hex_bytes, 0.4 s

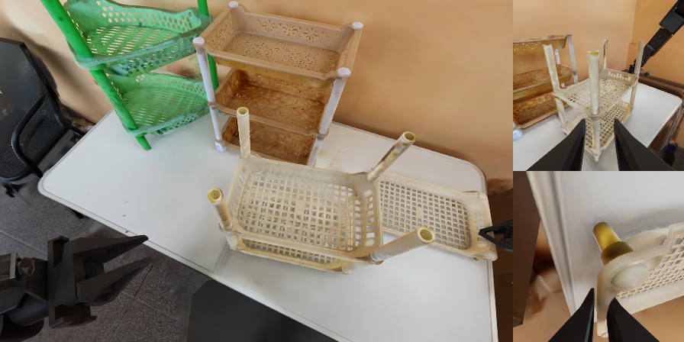R 558 557 145, -13 90 42, -92 -27 30, 11. L -158 321 60, 90 4 43, 43 0 -90, 29. Base. Camera 586, 0 87 50, 100 0 0

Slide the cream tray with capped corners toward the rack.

A767DD7128167D2854FFF800800800800800800B5A800800800
